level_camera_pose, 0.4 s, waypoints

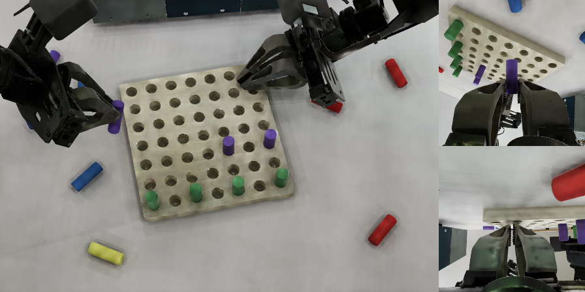R 37 674 403, -82 55 -16, 18 -3 -98, 2. L -126 613 328, 61 78 12, -51 27 82, 12. Camera 702, 0 91 42, 100 0 0
R509669351418555484518497402002 L468653332561578512449527582012

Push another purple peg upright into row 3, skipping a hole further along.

R509672349420558483519497402001 L475654328567573512458524588000
